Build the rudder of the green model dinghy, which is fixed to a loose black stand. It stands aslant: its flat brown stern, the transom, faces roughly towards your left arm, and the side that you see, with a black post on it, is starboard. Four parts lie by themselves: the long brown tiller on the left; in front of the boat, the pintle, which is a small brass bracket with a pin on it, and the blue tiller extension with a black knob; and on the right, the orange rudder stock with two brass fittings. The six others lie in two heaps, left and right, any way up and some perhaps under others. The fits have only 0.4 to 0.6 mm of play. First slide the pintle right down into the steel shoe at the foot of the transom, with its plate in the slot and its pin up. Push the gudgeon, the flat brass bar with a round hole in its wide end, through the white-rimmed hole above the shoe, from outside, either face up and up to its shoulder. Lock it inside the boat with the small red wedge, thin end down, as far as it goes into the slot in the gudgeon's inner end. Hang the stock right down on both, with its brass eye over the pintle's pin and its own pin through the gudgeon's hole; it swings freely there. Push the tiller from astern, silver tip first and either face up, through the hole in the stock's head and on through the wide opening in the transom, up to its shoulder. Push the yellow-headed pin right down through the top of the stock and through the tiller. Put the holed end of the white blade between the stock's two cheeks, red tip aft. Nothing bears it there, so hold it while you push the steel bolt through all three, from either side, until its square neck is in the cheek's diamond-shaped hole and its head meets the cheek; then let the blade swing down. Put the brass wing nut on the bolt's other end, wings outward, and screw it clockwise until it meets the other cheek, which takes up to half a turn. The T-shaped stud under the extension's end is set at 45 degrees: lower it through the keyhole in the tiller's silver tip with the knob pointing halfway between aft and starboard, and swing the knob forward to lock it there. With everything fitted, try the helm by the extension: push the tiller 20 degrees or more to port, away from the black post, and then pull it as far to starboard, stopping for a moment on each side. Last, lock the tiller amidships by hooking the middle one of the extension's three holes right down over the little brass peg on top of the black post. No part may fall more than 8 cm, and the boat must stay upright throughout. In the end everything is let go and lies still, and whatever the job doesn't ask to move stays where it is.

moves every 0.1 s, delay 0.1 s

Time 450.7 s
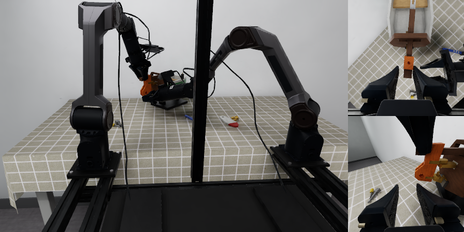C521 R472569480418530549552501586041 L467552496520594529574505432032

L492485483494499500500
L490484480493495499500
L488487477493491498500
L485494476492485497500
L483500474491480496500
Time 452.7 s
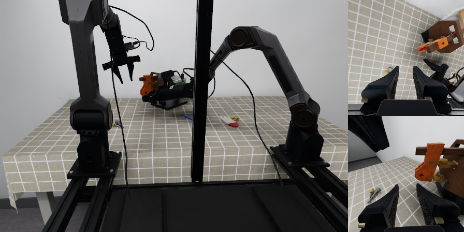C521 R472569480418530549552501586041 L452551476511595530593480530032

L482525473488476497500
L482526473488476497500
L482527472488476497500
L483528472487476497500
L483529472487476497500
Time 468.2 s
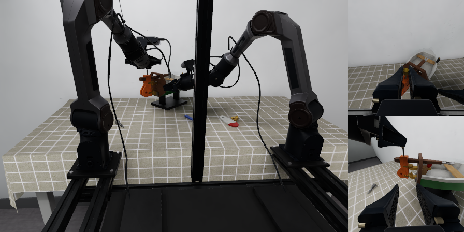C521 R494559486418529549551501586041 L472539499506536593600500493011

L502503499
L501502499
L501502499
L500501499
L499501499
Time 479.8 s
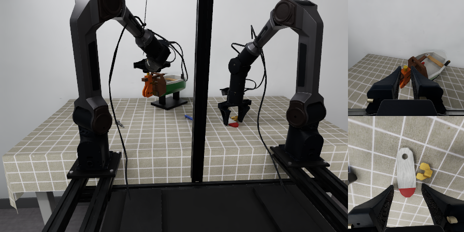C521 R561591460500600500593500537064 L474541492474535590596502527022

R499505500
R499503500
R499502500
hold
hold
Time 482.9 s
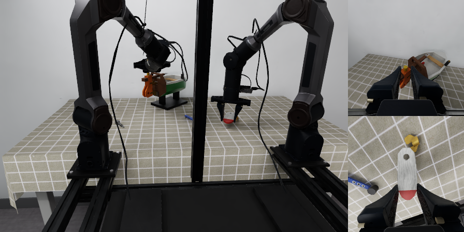C521 R554584450501600501592500462042 L474541492474535590596502527022

R490499485499526502490
R490500486499526502490
R489502486499526502490
R488503487500526502490
R489506489500523502490
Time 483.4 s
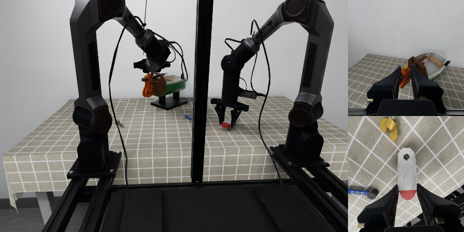C521 R552586444501600500574499432042 L474541492474535590596501527022

R491508490500519502490
R493507492499514501490
R494506494499509501490
R495506496499506501490
R496506496499504501490
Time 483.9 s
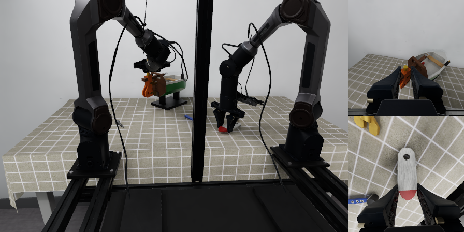C521 R550590442501600500558500418042 L474541492474535590596501527022

R496505497499503501490
R496504497
R497504497
R497502497
R497501497
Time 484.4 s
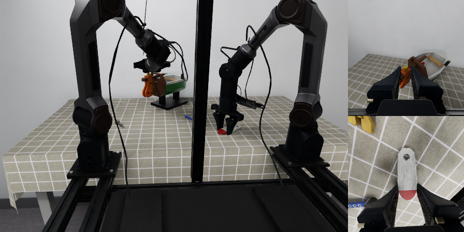C521 R550592442500600500556500417042 L474541492474535590596501527022

R497501497
R497501497
R497501497
R497501497
R497501497
R498501497
R498501498
R498501498
R498501499
R499501499
hold
R499501499
R499501499
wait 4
R499501499500501500514 L497500497500501498500
R499501499500501500514 L494500494500502496500
R499500499500501500512 L492501489500505493500
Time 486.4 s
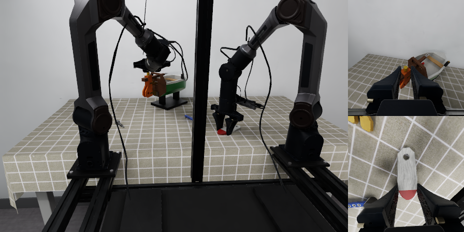C521 R549592441500600500555500417048 L474540492474535590596500527022

R500500501 L492505485499507492500
R501494501 L490507482498508490500
R501488501500497500500 L490509480497509489500
R502482501501493500500 L488511478496509487500
R502475503502490501500 L487513476494509485500
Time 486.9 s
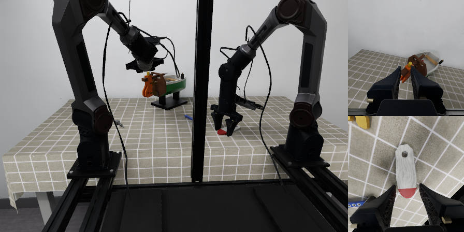C521 R549592440499600500554500416054 L470539485487537592597486520022

R502475504502484501500 L484517473492508483500
R503478504503478500500 L483521471490507482500
R504482504503475500500 L482525470486504482500
R504484504504474500500 L482528470483502483500
R504485504504474500500 L483530472480500485500
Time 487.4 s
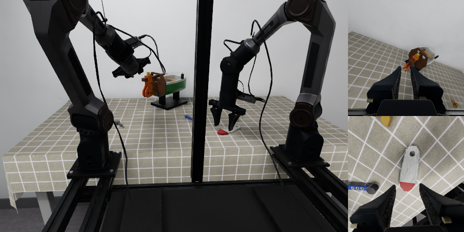C521 R548586440497600501572503431054 L462544475503547588592464516022

R504485503504473500500 L484532474479498485500
R505486503503473500500 L485533478477496487500
R506487502503473499500 L485533479475496489500
R507488502503474499500 L485531483474495491500
R507488502504474499500 L486530486474495492500
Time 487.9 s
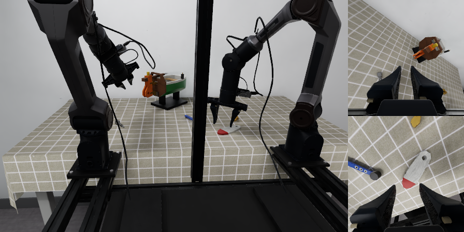C521 R547583441494600504592507461054 L454554467511568573583454531022

R507489502504474498500 L488529488474494493500
R507489502503474498500 L487529489474495494500
R507489502503474498500 L488529490474495495500
R507489503504474498500 L488528490473495496500
R507489503504474498500 L488528490473495497516
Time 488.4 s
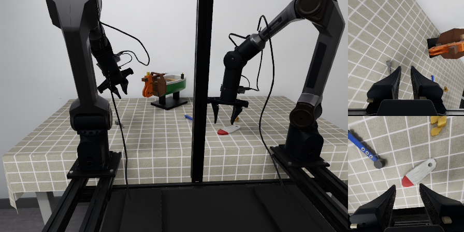C521 R547582441492600505600508495054 L450563464513587548576460552022

R507489503504474498500 L487528490473495497516
R508490503504474498500 L488528491473496499507
R508490504504474497500 L490527491473497499500
R508490504504474497500 L490527492473497501500
R508490504503475497500 L490526492474497502500
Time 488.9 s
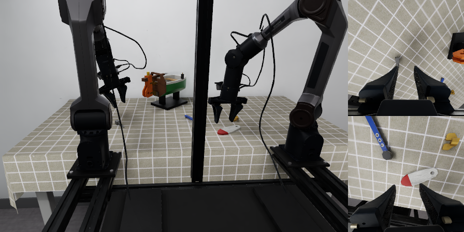C521 R547580441491599505595507530054 L445573463513598517572479566037

R507491504503482498500 L493519492481497502500
R507491505503482498500 L494517492484498502500
R506491505503481498500 L495516493485499502500
R506491505503484498500 L496513493487499501500
R506491505503482498500 L497509492491500501500
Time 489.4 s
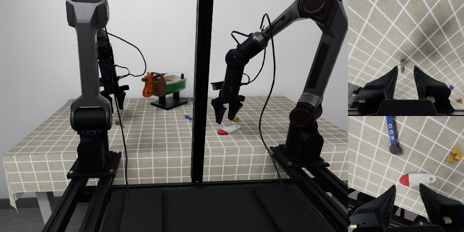C521 R548580441492600505584504555054 L442579464510599496570495571037

R506490505504479498500 L499505492494500501500
R506490505504476498500 L500503493496500500500
R506491505504475497500 L500503493496500500500
R506492505503474497500 L500504493496500500500
R506492505503474497500 L499503494496500500500
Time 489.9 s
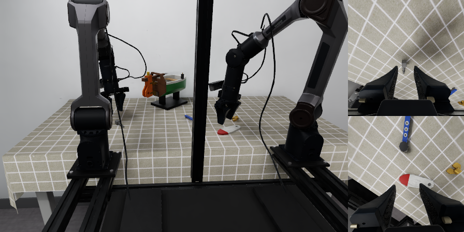C521 R548580441492600505564502576054 L442580463510599492570498571037

R506492506503474497500 L499502496
R505492506503474497500 L500501498
R505493506503474497500
R505494506503474496500
R506495506502474496500
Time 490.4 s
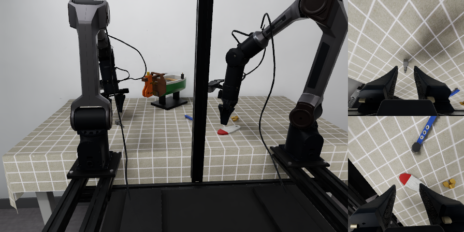C521 R548580441492600504534499594054 L442581462510599490570501571037

R506495506502474496500
R506495506502474496500
R506496506502474496500
R506496506502474496510
R506496506501474496510
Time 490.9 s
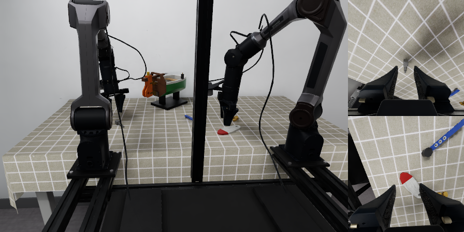C521 R548580441494600503499497600057 L442581462510599490570501571037

R506497506501474496505
R506497506501474496500
R506497506501474496500
R506498506500474496500
R506498506500476496500
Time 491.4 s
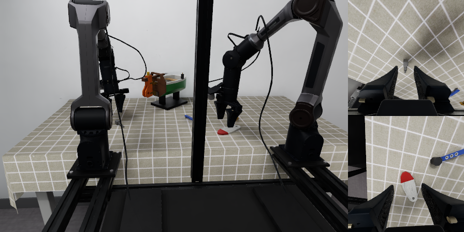C521 R548582441496600501465498594064 L442581462510599490570501571037

R506498506500479496500
R506496506501486497500
R506494505501492498500
R506493505501496498500
R506494505
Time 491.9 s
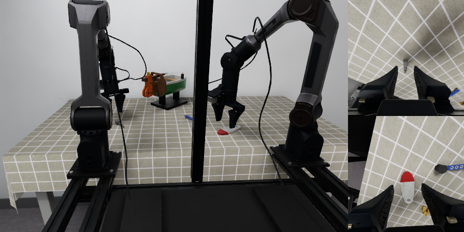C521 R548583441498600499446500584064 L442581462510599490570501571037

R506494505
R506493505
R505494505
R503495503
R501496502
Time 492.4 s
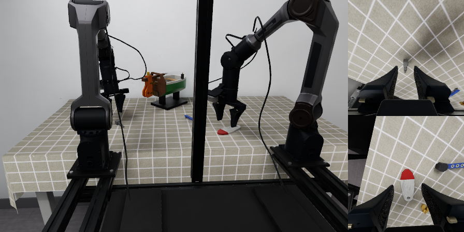C521 R550582442500600499445501583064 L442581462510599490570501571037

R500498501
hold
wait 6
L500506500498501498500
L500512499496502495500
L500517498494503494500
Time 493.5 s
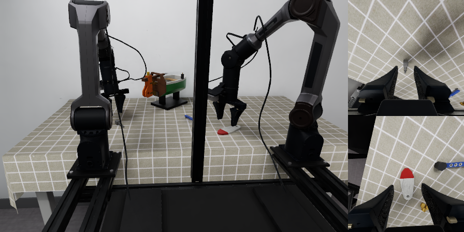C521 R550582442500600500445500583064 L442582462510599488571501571037

L502517498494502493500
L502514499496502494500
L502508499498501496500
L502506500499500497500
L503506500
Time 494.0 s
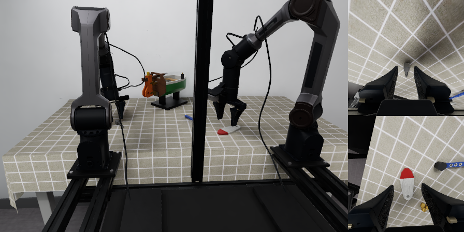C521 R550582442500600500445500583064 L442588461515597480573502568037

L503508499500500497500
L503508500
L502509500
L502509499
L502507499
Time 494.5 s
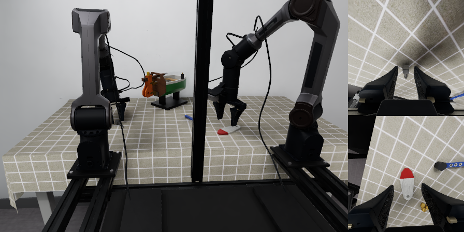C521 R550582442500600500445500583064 L443590461517596480574501567037

L501505499
L501504499
L501503499
L501503499
L502503499
L501502499
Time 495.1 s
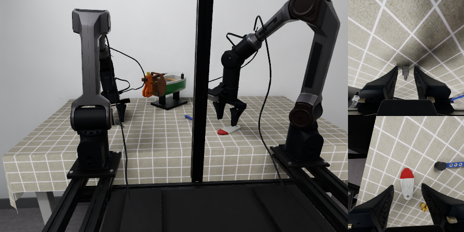C521 R550582442500600500445500583064 L443591461517596480574501567037

L501502499
L501501498
L501501498
L501501498
L501501498
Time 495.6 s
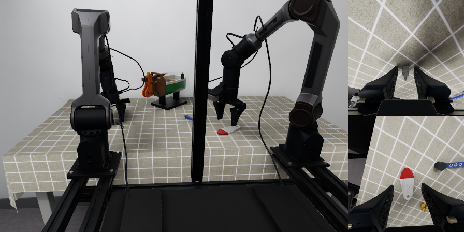C521 R550582442500600500445500583064 L443591461518596481573500568037

L500501498
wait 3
L500501499499500500463
L500501499499500500463
L500501500499500500479
L499501501500500500487
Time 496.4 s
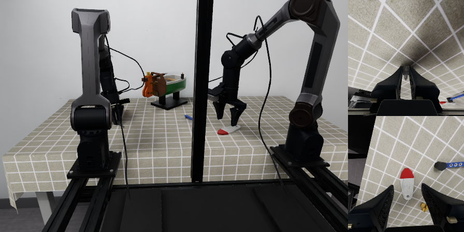C521 R550582442500600500445500583064 L443591460518596480573500568014

L499501501500500501487
L499501501500500501487
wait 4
L499495501
L498491501
L498489501
L498488501
L498486502
L499483504
L499481505
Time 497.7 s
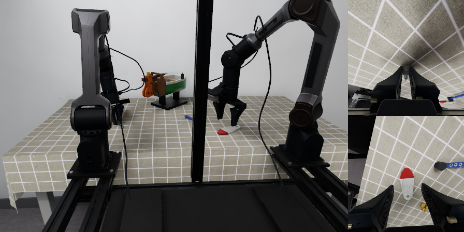C521 R550582442500600500445500583064 L443591459518596478573501568014

L499479505
L498481506503499501490
L498484506503499501490
L498486506503500501490
L498486506503500501490
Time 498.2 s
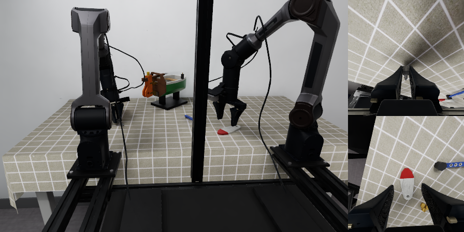C521 R550582442500600500445500583064 L444589459519596478573502568014

L498486506503500501490
L498489505
L499494503
L499498501
hold
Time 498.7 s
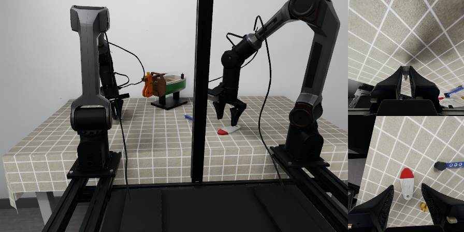C521 R550582442500600500445500583064 L443586460518596480573501568014

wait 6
R501506501
R502512502
R503517501
R503519501
R503518501
R502513501
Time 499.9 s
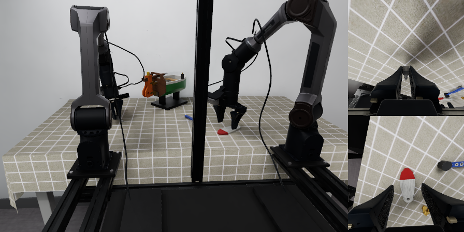C521 R551586442500600500445500584064 L443586461518596480573501568014

R502511501
R502511500
R502513500
R502511499
R501511499
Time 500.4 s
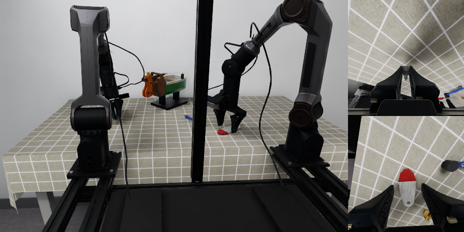C521 R551589443500600500445500584064 L443586461518596480573501568014

R501510499
R501509499
R501506499
R501505499
R502504499
